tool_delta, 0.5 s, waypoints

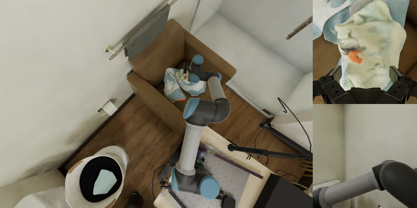R 299 1240 548, 0 100 0, 11 0 99, 85. Camera 1102, 0 98 22, 100 0 0

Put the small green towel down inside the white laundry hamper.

R501500528500500500496
